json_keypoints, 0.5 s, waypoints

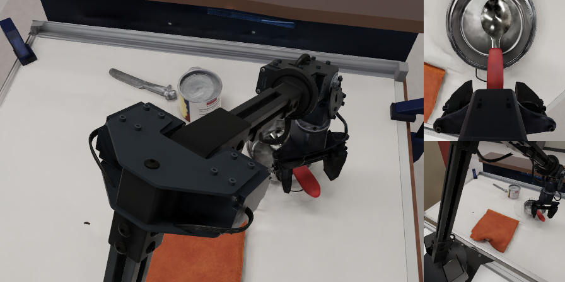R 312 -178 54, -17 -9 -98, 46 -89 0, 56. Camera -21 -105 596, 56 9 -83, 15 -99 0
{"arm": {"points": [332.6, -167.5, 171.7, 294.4, -144.3, 54.1, 329.0, -212.0, 54.0]}}

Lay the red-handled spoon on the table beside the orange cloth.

{"arm": {"points": [330.7, -167.6, 169.2, 305.9, -170.5, 51.4, 315.1, -188.2, 51.6]}}
